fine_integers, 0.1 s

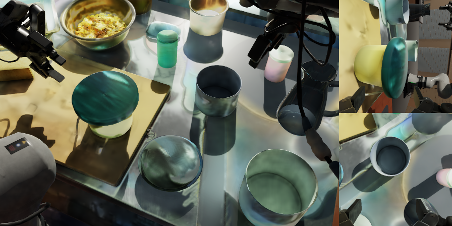R 583 1 249, 5 16 -99, 94 -35 -1, 89. L 408 482 161, -11 -94 -34, -3 -34 94, 80. Camera -57 -21 811, 56 23 -80, 39 -92 1
58265,76,24907,-24923,-17265,-1997,8885,40843,48240,16138,19121,-1037,-872,8036

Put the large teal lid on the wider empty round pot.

58526,-270,25003,-24954,-17341,-2088,8915,40924,47854,16064,19137,-807,-687,8047
